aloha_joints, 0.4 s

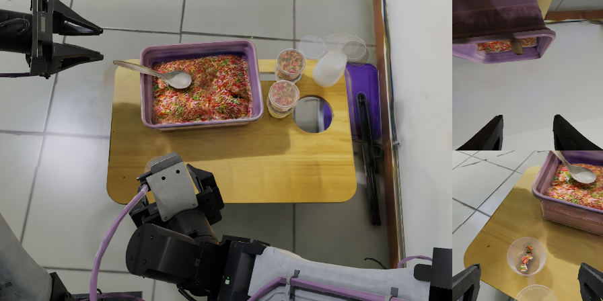R joints 74 87 34 8 40 33, 200 73 99, 77 34 -54, 40 -92 0, 75. L joints 14 128 104 -84 63 -64, 409 179 161, 9 -90 -43, 99 5 10, 38. Camera 55 2 717, 30 -3 -95, -4 -100 2
[0.247, 2.227, 1.817, -1.465, 1.101, -1.125, 0.42, 1.289, 1.519, 0.599, 0.137, 0.701, 0.579, 0.83]

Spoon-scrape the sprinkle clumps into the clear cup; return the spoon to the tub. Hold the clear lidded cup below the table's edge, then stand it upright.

done
